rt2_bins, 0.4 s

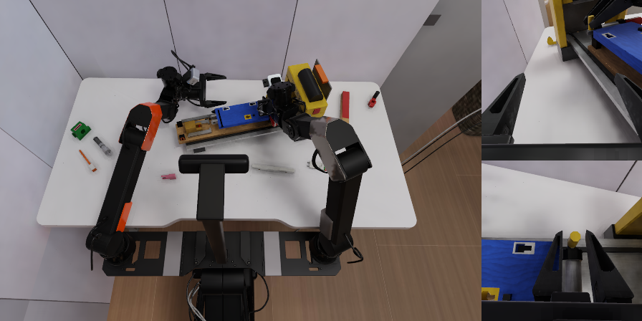R 466 -150 116, 84 19 -51, 23 -97 2, 24. L 513 3 100, 3 -100 1, -99 -3 -13, 96. Camera -178 -37 896, 46 -2 -89, -1 -100 2

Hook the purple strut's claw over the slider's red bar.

0 122 126 132 128 127 128 193 127 132 137 128 139 134 0
